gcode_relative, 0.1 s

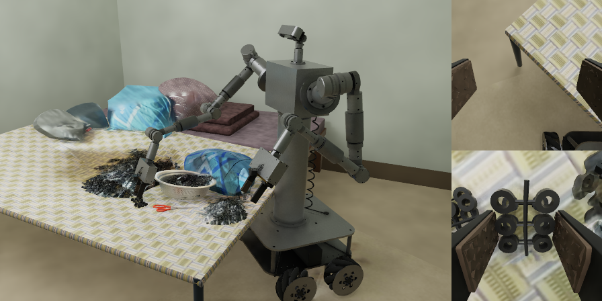R 695 -177 41, 39 10 -92, 15 -99 -4, 42. L 372 439 270, 57 0 -82, 1 -100 1, 78. Camera 890 1615 902, -32 -88 -34, -94 34 0

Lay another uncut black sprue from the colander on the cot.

T1 G91 G1 X0.0 Y0.0 Z0.0 A0.0 B0.0 C0.0 S38.2
